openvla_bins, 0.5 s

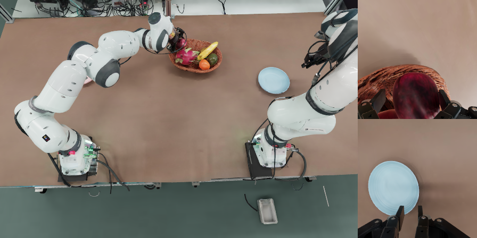R 728 -303 1168, -26 38 89, 97 8 25, 24. L 7 -487 1337, 36 4 93, 49 -86 -15, 85. Camera 1137, 1 -37 -93

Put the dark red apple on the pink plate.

128 128 128 128 128 128 71 129 128 132 128 128 128 255
